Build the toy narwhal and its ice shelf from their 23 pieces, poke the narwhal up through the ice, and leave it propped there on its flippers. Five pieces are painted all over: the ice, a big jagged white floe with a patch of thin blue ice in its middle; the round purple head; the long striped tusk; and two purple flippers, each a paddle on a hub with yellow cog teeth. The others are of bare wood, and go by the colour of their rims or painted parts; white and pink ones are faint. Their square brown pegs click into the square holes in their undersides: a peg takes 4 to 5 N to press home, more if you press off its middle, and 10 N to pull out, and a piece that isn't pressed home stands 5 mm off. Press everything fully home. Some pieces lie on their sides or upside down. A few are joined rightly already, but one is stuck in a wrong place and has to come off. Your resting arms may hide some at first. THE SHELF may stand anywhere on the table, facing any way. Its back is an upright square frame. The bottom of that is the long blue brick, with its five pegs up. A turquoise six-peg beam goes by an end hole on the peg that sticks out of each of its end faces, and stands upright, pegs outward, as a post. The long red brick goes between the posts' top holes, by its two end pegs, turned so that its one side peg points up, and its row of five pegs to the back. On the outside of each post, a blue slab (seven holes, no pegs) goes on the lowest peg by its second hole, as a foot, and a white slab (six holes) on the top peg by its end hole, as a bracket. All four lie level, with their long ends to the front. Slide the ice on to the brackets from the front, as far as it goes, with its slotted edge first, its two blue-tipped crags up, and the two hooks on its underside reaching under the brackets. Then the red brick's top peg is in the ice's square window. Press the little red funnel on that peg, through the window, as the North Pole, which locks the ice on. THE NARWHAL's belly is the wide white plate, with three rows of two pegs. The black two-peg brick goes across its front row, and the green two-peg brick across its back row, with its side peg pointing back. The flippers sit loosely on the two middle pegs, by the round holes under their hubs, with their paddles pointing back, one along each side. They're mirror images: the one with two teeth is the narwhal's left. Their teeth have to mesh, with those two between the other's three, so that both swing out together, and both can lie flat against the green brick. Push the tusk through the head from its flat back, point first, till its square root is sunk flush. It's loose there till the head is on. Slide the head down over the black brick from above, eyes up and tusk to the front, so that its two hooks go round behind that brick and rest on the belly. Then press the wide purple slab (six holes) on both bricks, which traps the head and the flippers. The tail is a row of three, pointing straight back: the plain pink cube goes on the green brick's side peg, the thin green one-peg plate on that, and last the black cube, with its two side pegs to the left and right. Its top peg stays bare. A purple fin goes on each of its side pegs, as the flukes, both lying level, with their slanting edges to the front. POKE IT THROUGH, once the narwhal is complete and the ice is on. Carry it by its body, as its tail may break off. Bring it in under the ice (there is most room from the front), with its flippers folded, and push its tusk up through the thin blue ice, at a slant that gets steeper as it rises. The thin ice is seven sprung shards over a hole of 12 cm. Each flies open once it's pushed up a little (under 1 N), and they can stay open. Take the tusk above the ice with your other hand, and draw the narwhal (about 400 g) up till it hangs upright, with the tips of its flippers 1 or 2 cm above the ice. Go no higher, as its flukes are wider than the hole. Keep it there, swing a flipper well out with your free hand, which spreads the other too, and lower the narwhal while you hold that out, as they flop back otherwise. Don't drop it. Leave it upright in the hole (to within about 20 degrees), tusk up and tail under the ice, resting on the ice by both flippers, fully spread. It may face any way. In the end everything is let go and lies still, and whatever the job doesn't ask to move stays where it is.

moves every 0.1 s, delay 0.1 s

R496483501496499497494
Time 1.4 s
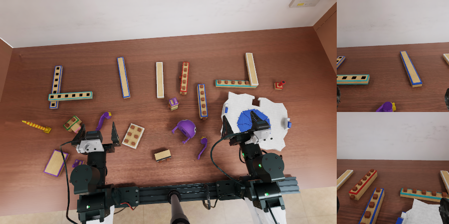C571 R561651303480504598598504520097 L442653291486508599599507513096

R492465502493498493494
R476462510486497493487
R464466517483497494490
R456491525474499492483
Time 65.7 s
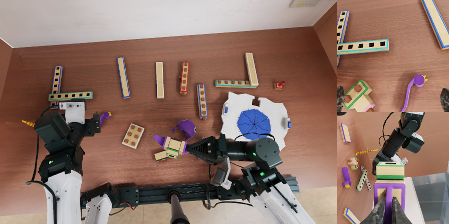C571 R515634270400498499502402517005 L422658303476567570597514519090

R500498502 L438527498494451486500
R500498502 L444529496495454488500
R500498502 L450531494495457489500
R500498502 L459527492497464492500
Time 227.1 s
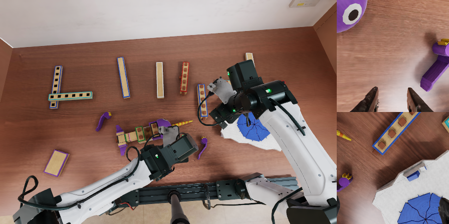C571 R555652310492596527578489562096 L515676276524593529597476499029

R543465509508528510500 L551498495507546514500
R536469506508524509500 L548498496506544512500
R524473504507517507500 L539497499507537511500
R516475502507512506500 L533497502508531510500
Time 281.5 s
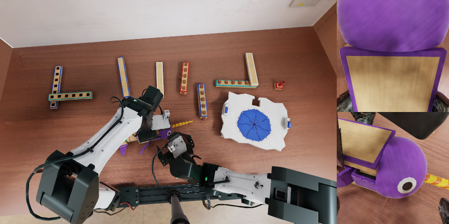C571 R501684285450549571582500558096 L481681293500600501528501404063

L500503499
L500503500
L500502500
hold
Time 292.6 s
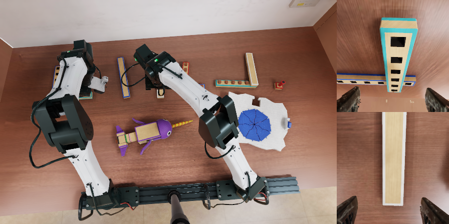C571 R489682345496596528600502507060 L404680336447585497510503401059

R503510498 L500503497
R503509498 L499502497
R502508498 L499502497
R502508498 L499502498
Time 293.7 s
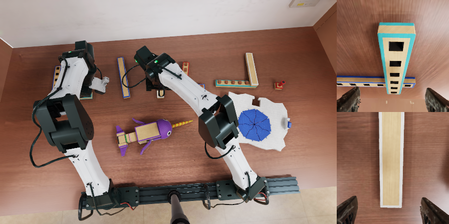C571 R490684344498596527600501506060 L405681336448585496510502401059

hold
hold
hold
hold
hold
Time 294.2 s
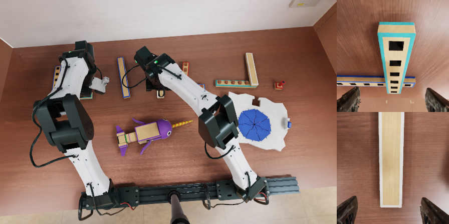C571 R490684344498596527600501506060 L404680336447585496510502401059

hold
hold
hold
hold
hold
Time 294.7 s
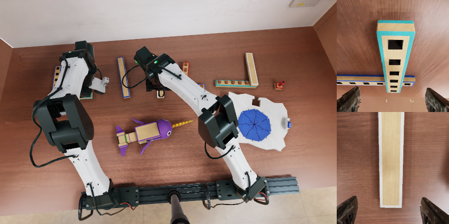C571 R490684344498596527600500506060 L404680336447584496510502401059

hold
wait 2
R502512505499499500500 L489510497500499499500
R504521509498498501500 L481519494500498499500
R507528511497498501500 L477523493499497499500
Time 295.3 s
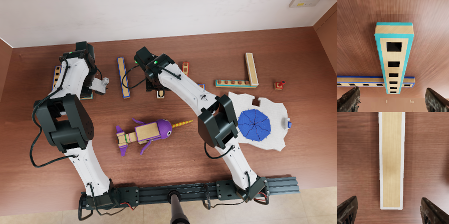C571 R489686345497596528600501506060 L403683336446584496509502400059

R507522506496497501500 L480516492499497499500
R509519506497498501500 L484515496
R507517506 L488513499
R506518505 L488514499
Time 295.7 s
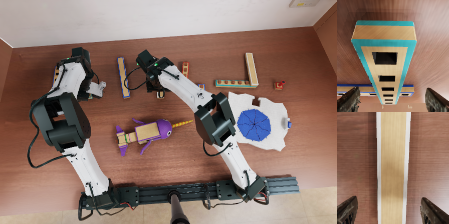C571 R489693347496596527600502507060 L399688334446584495511501401059

R506518504497498500500 L488514497
R507516504497499500500 L489512498
R507510504 L491507499
R504504503499500500500 L496504500
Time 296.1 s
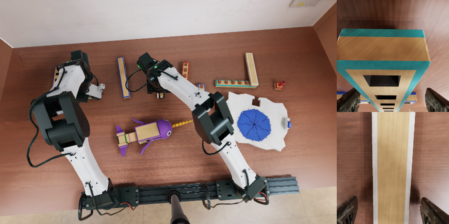C571 R489698348497597526600501508060 L396692333447584494511500401059

R503501502500500500500 L500502502501500499500
R502501501501501499500 L503501504501501499500
R501500500 L503501504
R501500500 L503501504
L503501504
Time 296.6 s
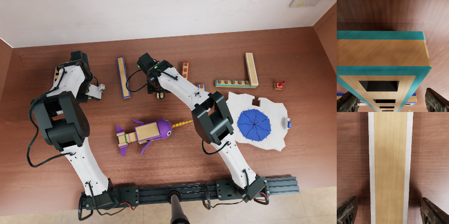C571 R490698348498596526600500507060 L396692333447584494511499401059

L502501504
L501500504
L501500503
L501500503
L500499503
L501499503
L501499503
L500499503
L500499503
L500499503
L501499503
L501499503
R500500500500500500460 L500499503502501499460
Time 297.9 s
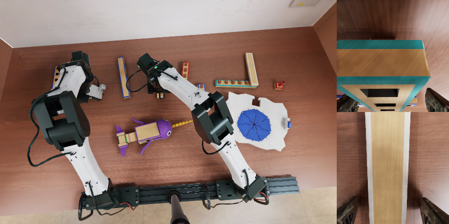C571 R490698348499596526600500507060 L397693333447584494510499401059

R500500500500500500460 L501499503502501499460
R500500500500500500461 L501499503501500499461
R500500500500500500470 L501499502501500499469
R500500500500500500470 L501499502501500499469
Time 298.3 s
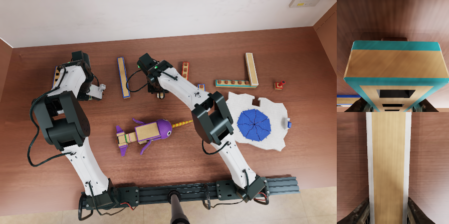C571 R490698348498596526600500507031 L397693334446584494510500401031

R500500500500500500470 L501499503501500499469
L501499502
L501499503
L500499503
L501499503
L500499503
L501499503
L501499503
L500499503
L500499503
L500499503
L500499503
L501499503
L501499503
R494474501502499504490 L502473508506499499490
R487448502503498509490 L503448512511497499490
R491440496502499515490 L523446502510498490490
R492434494503499523490 L542449492510499482490
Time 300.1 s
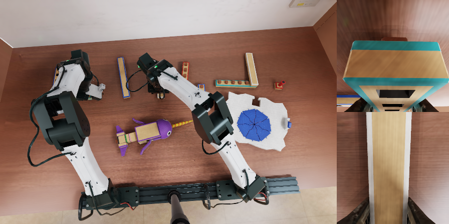C571 R490695346497597524600501507031 L399689332450586491511496401031

R496422486504496528490 L560444491513500474490
R499416479503493531490 L570444489514500469490
R505414478502493532490 L574438494516500466490
R507414477502492533490 L576432500519500465490
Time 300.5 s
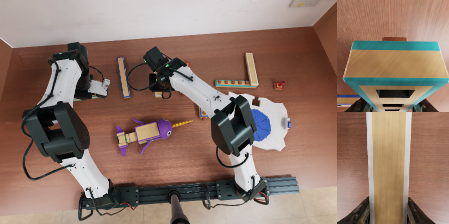C571 R489675340470592527595528510031 L417673327475597498508500400031

R509416476501493534490 L577432499518500464490
R510417474500494535490 L580431498518500463490
R511417473500493535490 L581439488513500461490
R512416472501492535490 L583447481509500460490
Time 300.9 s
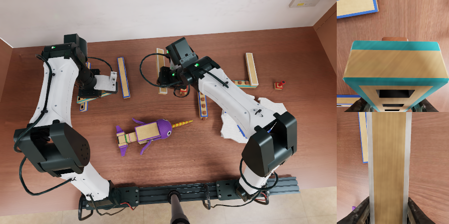C571 R494654334443578526582556513031 L439658323509599507508507401031

R514416472501491535490 L583445481509500460490
R515417471501491535490 L583442480508501459490
R517417470501490535490 L582437483510501459490
R518418468501489534490 L581433485511501458490
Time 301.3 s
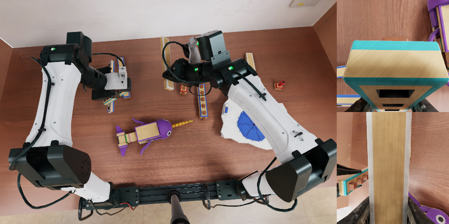C571 R500632330420555525559579516031 L462645319543589514509511401031

R521419468501489534490 L581431483510501457490
R523420467501488533490 L580429479507502457490
R524427469499488530490 L573431475504503459490
R524434470498488527490 L565433474501503461490
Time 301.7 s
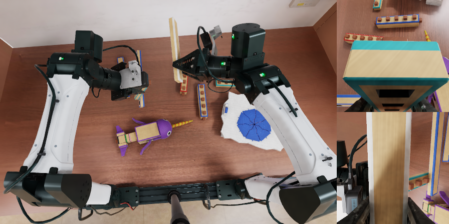C571 R507610326406525522530593523031 L485630318571566523511522403031

R509460478494488520490 L548440477499503467490
R496484485489488513490 L535446480496503471490
R490498491489493507490 L524462486496501481490
R490503498492498503490 L518476488496500490490
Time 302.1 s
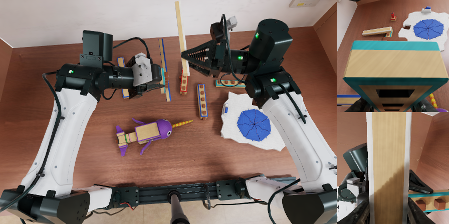C571 R509601324402508515511597522031 L497617317586545525516522404031

R492501496495499501490 L513486489496502493490
R496497497 L509491492498504494490
R500496498 L505492494500504495490
R500496498 L505493494500504495490
